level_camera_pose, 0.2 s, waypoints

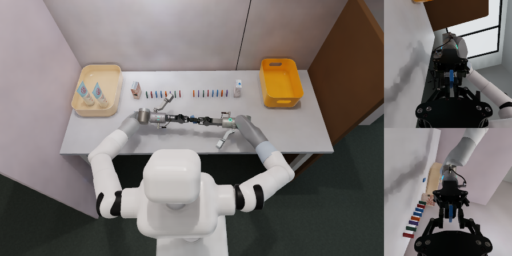R 14 1055 652, -100 2 9, -4 -97 -25, 27. L -14 1054 661, 100 -1 -8, -3 -97 -25, 6. Camera 1184, -1 87 50, 100 1 0
R504764413400502509496403475027 L497764415600499492497403475006

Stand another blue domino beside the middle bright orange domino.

R503763414400501508497403474000 L496764415600499492497403475000
